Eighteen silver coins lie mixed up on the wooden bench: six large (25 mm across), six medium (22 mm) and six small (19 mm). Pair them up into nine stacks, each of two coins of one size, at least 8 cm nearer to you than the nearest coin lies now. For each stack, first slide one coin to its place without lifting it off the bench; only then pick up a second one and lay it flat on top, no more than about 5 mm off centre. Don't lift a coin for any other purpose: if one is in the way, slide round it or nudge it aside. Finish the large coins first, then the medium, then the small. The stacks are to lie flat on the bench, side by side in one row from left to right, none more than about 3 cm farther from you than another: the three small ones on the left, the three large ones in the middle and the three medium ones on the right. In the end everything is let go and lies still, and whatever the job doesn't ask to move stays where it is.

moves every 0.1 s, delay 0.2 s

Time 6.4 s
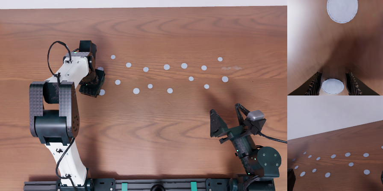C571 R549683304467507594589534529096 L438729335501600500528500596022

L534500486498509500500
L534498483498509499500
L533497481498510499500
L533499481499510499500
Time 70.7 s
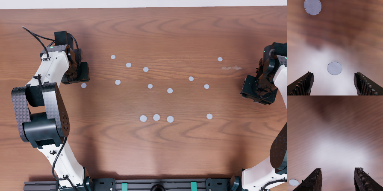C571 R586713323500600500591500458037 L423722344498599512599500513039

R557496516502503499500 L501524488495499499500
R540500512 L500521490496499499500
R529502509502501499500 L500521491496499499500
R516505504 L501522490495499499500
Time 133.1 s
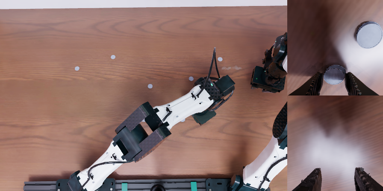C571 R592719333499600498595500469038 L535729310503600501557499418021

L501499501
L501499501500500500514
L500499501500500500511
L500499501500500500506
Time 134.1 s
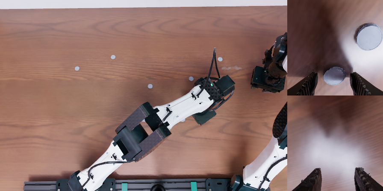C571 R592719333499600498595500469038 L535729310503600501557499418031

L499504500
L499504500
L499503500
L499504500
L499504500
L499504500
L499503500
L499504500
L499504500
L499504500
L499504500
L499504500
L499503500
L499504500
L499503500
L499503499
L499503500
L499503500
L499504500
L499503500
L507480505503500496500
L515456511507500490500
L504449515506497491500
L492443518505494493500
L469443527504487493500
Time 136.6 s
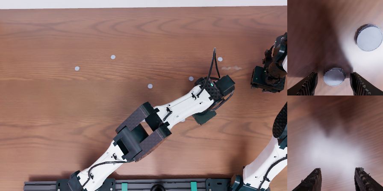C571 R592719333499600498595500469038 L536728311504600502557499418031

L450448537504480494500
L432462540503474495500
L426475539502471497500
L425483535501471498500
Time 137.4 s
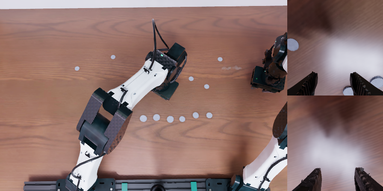C571 R592719333499600498595500469038 L495718331503600504588499452031

L427491530501472498500
L426496528499472499500
L426502527498472499500
L427502528498472499500
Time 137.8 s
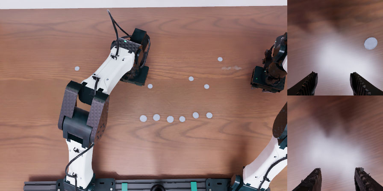C571 R592719333499600498595500469038 L470717342501600504598499480031

L428499530499472499500
L429494532500473499500
L429491533501472499500
L428492533501472500500
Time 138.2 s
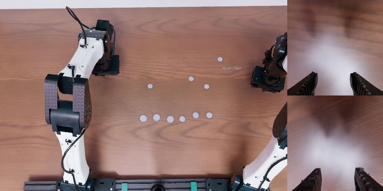C571 R592719333499600498595500469038 L445719351500600501600500509031

L427493532501472500500
L435496528502475500500
L443499524502477500500
L461503516501483500500
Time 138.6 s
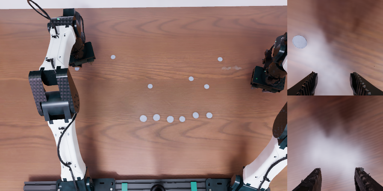C571 R592719333499600498595500469038 L421719362500600500593500537031

L474507512502487500500
L488511504501492500500
L494512500499495500500
L496513496498496499500
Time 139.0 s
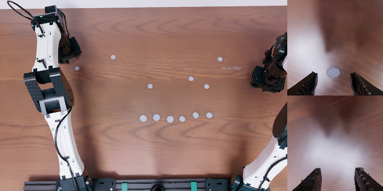C571 R592719333499600498595500469038 L412723365500600500588500548031

L497518492497496499500
L497516493497496499500
L497512493498496499500
L496509496499497500500
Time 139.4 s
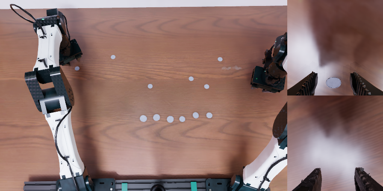C571 R592719333499600498595500469038 L412728365501600499587500549031

L496510496499497500500
L497509495499497500500
L497508495499497500500
L497508494498497499500
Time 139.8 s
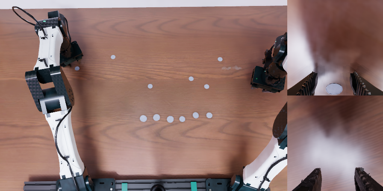C571 R592719333499600498595500469038 L412729365500600499587500549031

L497508494498497499500
L497508494498497499500
L497508494498497500500
L497508494498497500500
L497508494498497499500
L499504496498498499484
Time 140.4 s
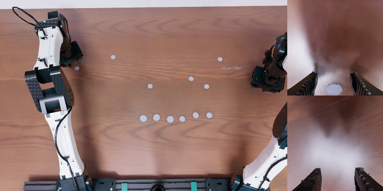C571 R592719333499600498595500469038 L412729365500600500587500549031

L501499498498498499484
L509499494498500500492
L517499492499501500500
L519499481
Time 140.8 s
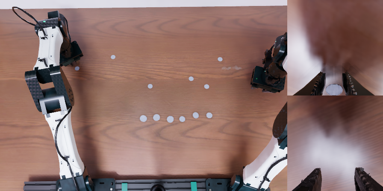C571 R592719333499600498595500469038 L411729365500600500587500549015

L523500474497500499500
L524498468496499499500
L522500466497499499500
L521499464497498499500
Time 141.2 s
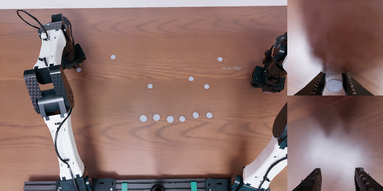C571 R592719333499600498595500469038 L416729360500600500588500548015

L521501463497498499500
L521500464497498499500
L521500464497498499500
L521502463497498499500
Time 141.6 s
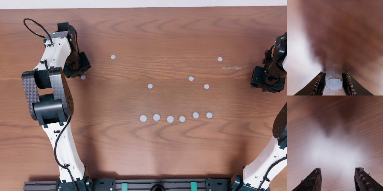C571 R592719333499600498595500469038 L421729351499600500588500548015

L520502463498498499500
L520504462497498499500
L520501461497498499500
L521500461496498499500
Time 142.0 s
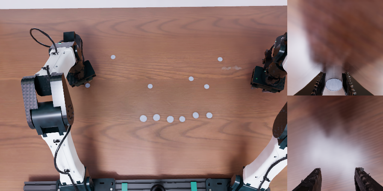C571 R592719333499600498595500469038 L427729342499600501588500548015

L520502461496498499500
L524499459498498499500
L526499450496498499500
L522500459497497499500
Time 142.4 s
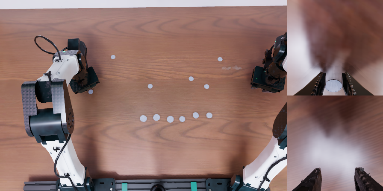C571 R592719333499600498595500469038 L430729335499600501588500547015

L518499464499497499500
L522498459500497499500
L524497451497496499500
L515499471498496499500
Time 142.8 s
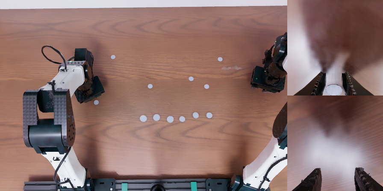C571 R592719333499600498595500469038 L437729322499600500589501546015

L511500477499496499500
L511501478500497499500
L512499475
L509499479498498499500
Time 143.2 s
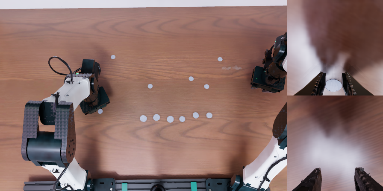C571 R592719333499600498595500469038 L441729316499600500588501547015

L507497482498497499500
L507497483499498499500
L508498482
L507500483
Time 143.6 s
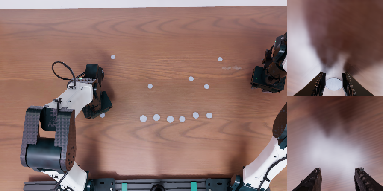C571 R592719333499600498595500469038 L443729312499600499588502548015

L507499485
L507500485
L506499485
L505501487
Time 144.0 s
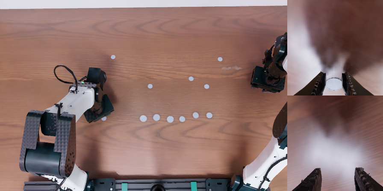C571 R592719333499600498595500469038 L445729309499600499588501547015

L503499489
L503499490499498499512
L503498491499498499512
L503498491499498499506
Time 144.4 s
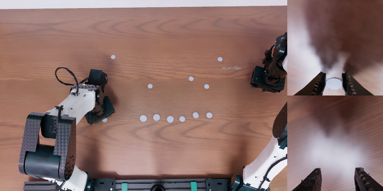C571 R592719333499600498595500469038 L445729308499600499588502548020

L503498492
L503498493
L503498492
L503498492
L503499493
L503499492
L503499492
L500500500500500500500
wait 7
L502486511506500499500
L503473522512500498500
L502467526509502499505
L502463529506504500505
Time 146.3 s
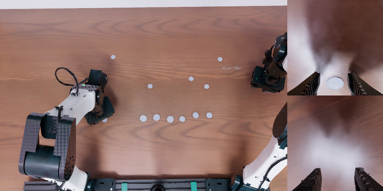C571 R592719333499600498595500469038 L445729308499600500588501548026

L502468544504510500505
L503476557504515501500
L503486570505519501500
L501490573505520502500
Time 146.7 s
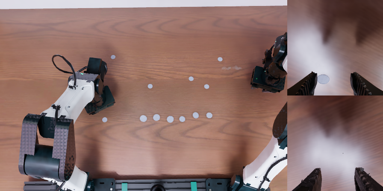C571 R592719333499600498595500469038 L447720322499600505591499541033

L501491575506522502500
L500491576507522501500
L500490576507523502505
L500490575507523502505
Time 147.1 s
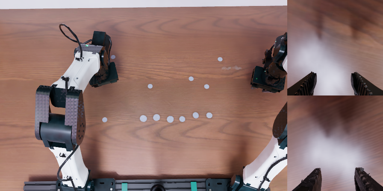C571 R592719333499600498595500469038 L450720347500600509598498521033

L500494567506521502500
L500497558506519501500
L497502540504514501500
L496506528504510500500
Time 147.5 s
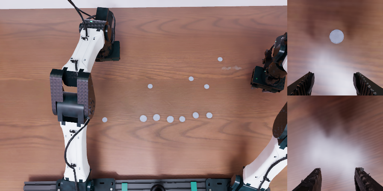C571 R592719333499600498595500469038 L451720370500599514600500499037

L495509512501506500500
L494512503
L494512500499501500500
L494514497
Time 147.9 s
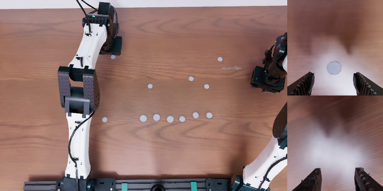C571 R592719333499600498595500469038 L452725375501599515599500490037

L494516494
L494514494497499500500
L494511497
L494511499
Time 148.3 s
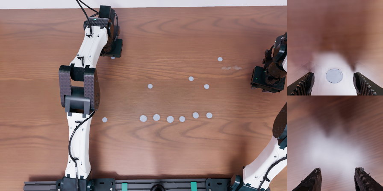C571 R592719333499600498595500469038 L451729375501599515599501489037

L494509499
L494509497
L494509496
L494509496
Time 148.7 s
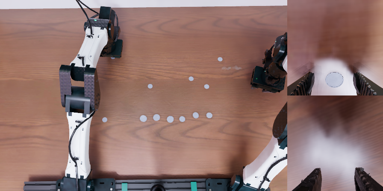C571 R592719333499600498595500469038 L452729375501599515599500489037

L494509496
L494509496
L494509496
L494509496
L494509494
L494509493
L494509492
L494509492497499500500
L493509492497499500471
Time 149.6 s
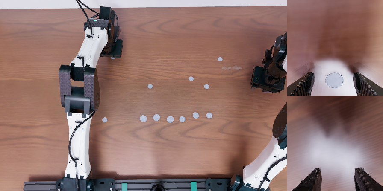C571 R592719333499600498595500469038 L452729375501599516599500489037

L494509492497499500471
L494508491496499500487
L494508491496499500492
L494508491496499500492
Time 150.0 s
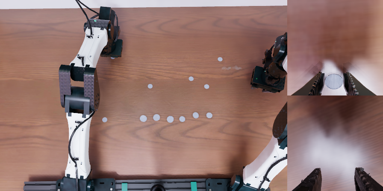C571 R592719333499600498595500469038 L452729376501599517599501489018

L494508491496499500492
L498478503504500499490
L502448515511500499490
L501445502509500499490
L499442489507500499490
L496447461504501499490
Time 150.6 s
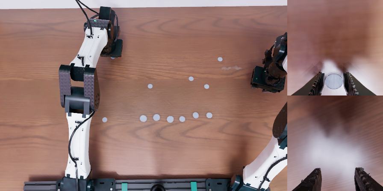C571 R592719333499600498595500469038 L452727376501598518599501489018

L495458440
L494471427502501499490
L494479424503501499490
L495485423503502499490
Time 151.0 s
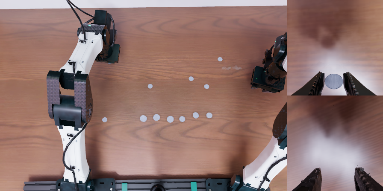C571 R592719333499600498595500469038 L450718358501598518599501489018

L496489422503502499490
L496491423503502499490
L496492424503502499490
L498494434503502499490
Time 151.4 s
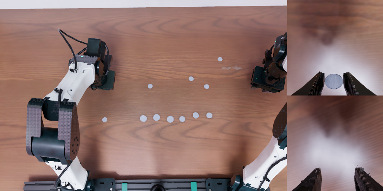C571 R592719333499600498595500469038 L447718330502598517599500488018

L499497443504502499490
L500501462504502499490
L501503475503501499490
L502506488501501499490
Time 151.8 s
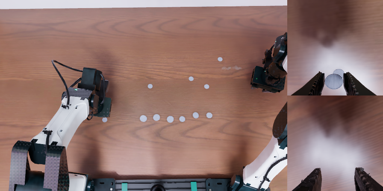C571 R592719333499600498595500469038 L446718309502598518599500487018

L502508493
L501509496500501500490
L501512494498500500490
L501510494
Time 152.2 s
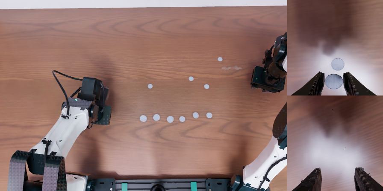C571 R592719333499600498595500469038 L446721307502598519599500486018

L501507495
L501502497
L501501497
L501500497
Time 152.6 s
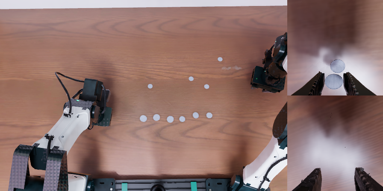C571 R592719333499600498595500469038 L446724306502599517599500486018

L501501497
L501500497
L501500497
L501500497
L501500497
L501500497
L500500498
hold
L500498501
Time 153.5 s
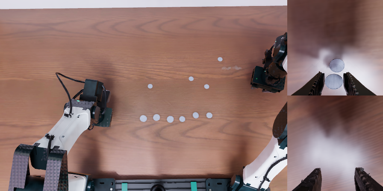C571 R592719333499600498595500469038 L446725305502599516599500486018

L500498501
L500498501
L500498501
L500498501
L500498501
L500498501
L500497502
L500497501
L500498501
L500498501
hold
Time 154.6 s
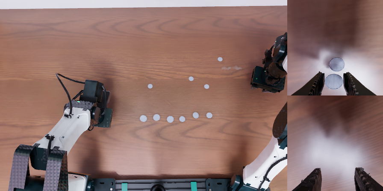C571 R592719333499600498595500469038 L446724305502599516599500486018

hold
L500498501
L503502504501501500490
L506505507502502499490
L505509507
L503513503
L501514497495501501490
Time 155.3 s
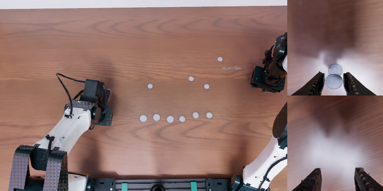C571 R592719333499600498595500469038 L447724308503598521599500485018

L500512495495501501490
L500509495496501501490
L500507496496501501490
L500507497497501501490
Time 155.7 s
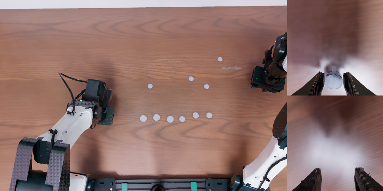C571 R592719333499600498595500469038 L447727308503598519599500485018

L500506497497501501490
L500505498498501500514
L500505498498501500512
L500505498498501500507
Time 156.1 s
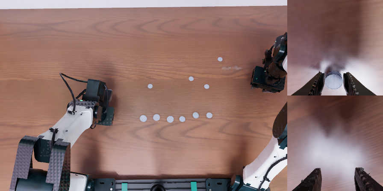C571 R592719333499600498595500469038 L447727308503598518599500485020

L500505497
L500505497
L500504497
L499508496496500501500
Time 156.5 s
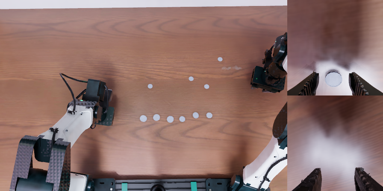C571 R592719333499600498595500469038 L448727308503598518599500485028

L499512493494500501500
L499510494495500501500
L499506497497501501500
L499504498
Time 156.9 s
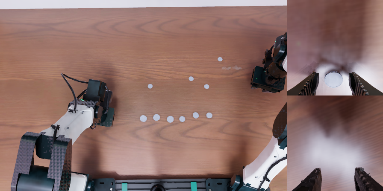C571 R592719333499600498595500469038 L447729307503599515599500485028

L499504497
L499504498
L499504498
L499504498
L499504497
L501488510505500499500
L503471522512500498500
L509466522508503499500
L515466519502505500500
L530474525497510502500
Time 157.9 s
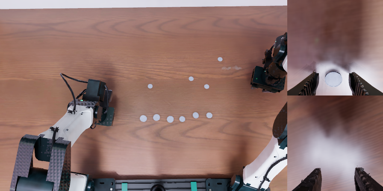C571 R592719333499600498595500469038 L448725309503598519599500485028

L541480533496515502500
L550489541495518503500
L552494543496519503500
L554496545497521503500
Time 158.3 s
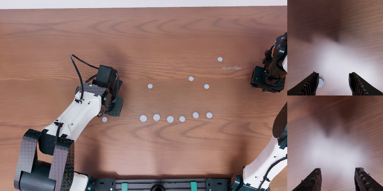C571 R592719333499600498595500469038 L460718317504599512596500471028

L554496544497522504500
L554497544497522504500
L554498545497522503500
L547502540498520503500
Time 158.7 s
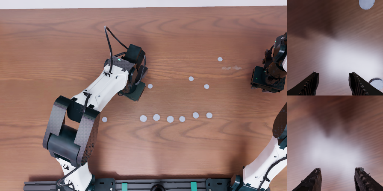C571 R592719333499600498595500469038 L479718331503600506587500451028

L540505535499519502500
L528509524499515502500
L519513518499511501500
L508517508499507502500
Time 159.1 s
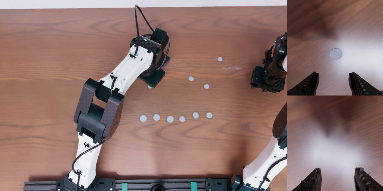C571 R592719333499600498595500469038 L493719343502600502577500436028

L502520501498504502500
L499521496497503502500
L497524494497503503500
L496525493496503503500
